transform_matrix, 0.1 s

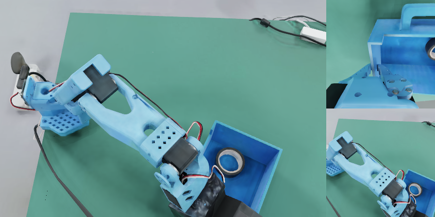R 234 -204 70, 28 -26 -93, 49 87 -9, 6. Camera 167 -305 583, 0 48 -88, 100 1 0
matrix: -0.828 0.487 0.278 0.234 0.425 0.869 -0.255 -0.204 -0.366 -0.093 -0.926 0.070; gripper: 0.006

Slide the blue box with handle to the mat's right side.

matrix: -0.826 0.489 0.281 0.234 0.426 0.867 -0.259 -0.206 -0.370 -0.094 -0.924 0.068; gripper: 0.000
